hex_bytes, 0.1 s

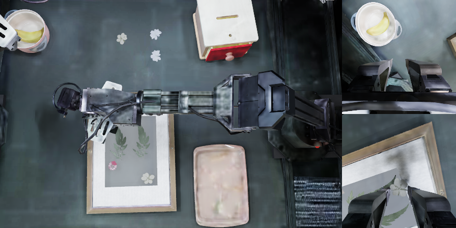R -123 763 99, 3 100 -1, 31 0 95, 27. L -360 644 263, 1 100 1, 82 0 -57, 24. Camera 810, 4 99 14, 100 -4 0

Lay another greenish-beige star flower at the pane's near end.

7D07778077FD7FC7F59AB8008008008008008009DC
